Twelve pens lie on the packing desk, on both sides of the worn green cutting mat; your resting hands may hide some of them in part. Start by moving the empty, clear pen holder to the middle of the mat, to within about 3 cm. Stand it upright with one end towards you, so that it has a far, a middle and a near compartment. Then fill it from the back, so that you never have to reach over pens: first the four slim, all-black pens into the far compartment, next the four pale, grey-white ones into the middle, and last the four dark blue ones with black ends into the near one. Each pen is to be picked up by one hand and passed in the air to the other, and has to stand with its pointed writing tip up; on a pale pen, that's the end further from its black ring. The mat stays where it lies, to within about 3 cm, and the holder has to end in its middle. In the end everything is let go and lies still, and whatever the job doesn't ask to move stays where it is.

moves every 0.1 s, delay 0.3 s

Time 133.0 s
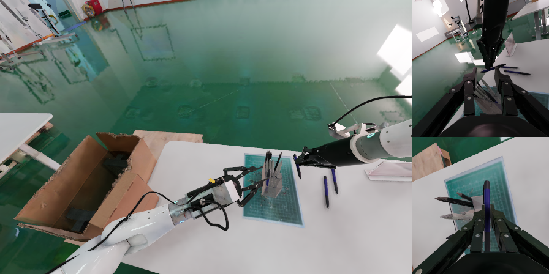C549 R571638334481591538584535458009e592525243 L534614311591507540534541416031e409594226

R475481486491509506491 L501495498505503503500
R477483489492507505491 L501496497504503502500
R479486490493507504491 L499497498504503502500
R481488489493508504491 L498497497504503502500
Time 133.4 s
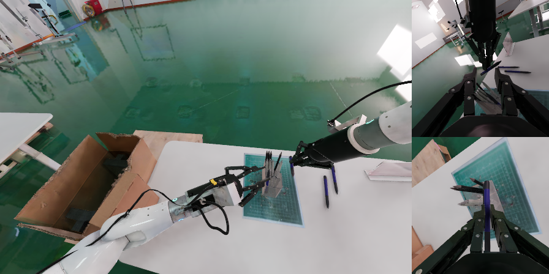C549 R562630329477593530575536444010e588519246 L535612310593507537529549418031e409592229

R481489491494506504491e494497503 L498497498503502501500
R487492493496504503491e496500502 L499499498502502501500
R489495493496503502491 L498499499502502501500
R490495494496503502491 L497499499
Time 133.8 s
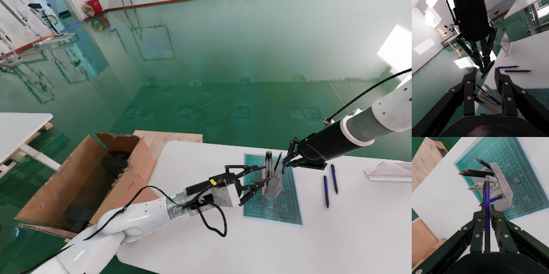C549 R554624325474594523565534432010e583515248 L535611309594508534525554420031e407591231

R490495496497503502491 L497500499501501500500
R492496496498503501491 L497499500502501500500
R493497496498502501491 L498499500
R494497497498502501491 L499498499501501500500
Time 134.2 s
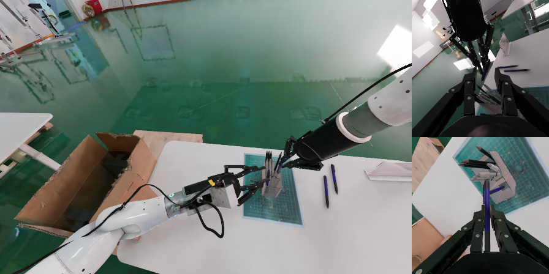C549 R550622323473594519560532427010e581514250 L534610308594508532522556420031e407590232

R493497496497503501491 L498499499
R494497497 L498499500501501500500
R497498499e502504500
Re504504499
